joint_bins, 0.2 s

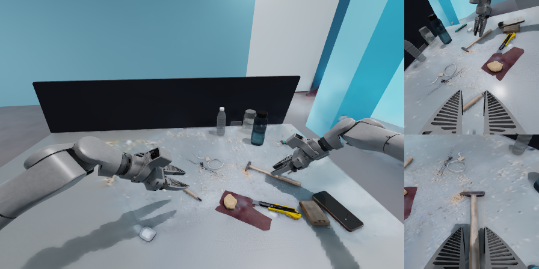R joints -17 -62 -61 -66 30 -20 61, 475 -341 45, 31 48 -82, 84 -54 0, 43. L joints 71 61 6 -138 -18 45 -45, 329 91 143, 42 -60 -68, -91 -29 -30, 48. Base. Camera -119 25 607, 86 -1 -51, -2 -100 -1

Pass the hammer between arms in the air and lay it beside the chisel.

129 130 128 133 127 131 129 94 96 132 160 139 137 121 114 101 128 128 128
